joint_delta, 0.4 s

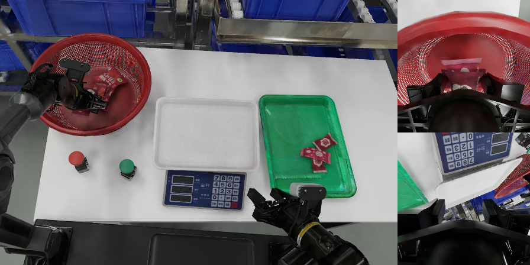R joints 38 20 -19 -3 44 39, 135 -204 191, 66 43 -62, -18 89 42, 56. L joints -4 97 -59 -2 36 8, 372 280 101, 36 -3 -93, 15 99 2, 63. Camera -26 4 857, 41 -6 -91, 7 -99 10

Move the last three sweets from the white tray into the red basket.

R500500500500500500501 L502565529474426518459
